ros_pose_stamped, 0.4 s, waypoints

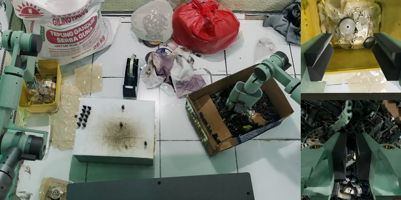R 517 -341 42, 3 5 -100, 43 90 5, 9. L 646 444 162, 12 6 -99, 99 -3 11, 45. Camera 13 37 1355, 40 -2 -92, -6 -100 0
right_pose: {position: {x: 0.5171, y: -0.3409, z: 0.0424}, orientation: {x: 0.222, y: 0.975, z: 0.026, w: 0.008}}
right_gripper: {position: 0.0089}
left_pose: {position: {x: 0.6465, y: 0.4443, z: 0.1617}, orientation: {x: 0.716, y: 0.695, z: 0.063, w: 0.018}}
left_gripper: {position: 0.0446}

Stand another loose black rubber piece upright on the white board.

right_pose: {position: {x: 0.5124, y: -0.3429, z: 0.0576}, orientation: {x: 0.222, y: 0.975, z: 0.026, w: 0.008}}
right_gripper: {position: 0.0048}
left_pose: {position: {x: 0.6471, y: 0.4442, z: 0.1624}, orientation: {x: 0.716, y: 0.695, z: 0.063, w: 0.021}}
left_gripper: {position: 0.0464}
